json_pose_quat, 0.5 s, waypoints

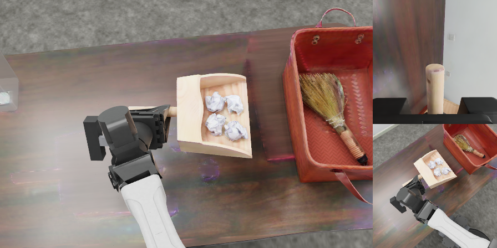R 325 -119 177, 68 -44 -59, 57 -19 80, 19. Camera -55 8 1050, 36 -16 -92, -41 -91 0
{"arm": {"position": [0.325, -0.119, 0.177], "rotation": [0.412, 0.750, 0.483, 0.185], "gripper": 0.019}}

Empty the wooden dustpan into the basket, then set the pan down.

{"arm": {"position": [0.327, -0.177, 0.213], "rotation": [0.433, 0.750, 0.467, 0.179], "gripper": 0.000}}
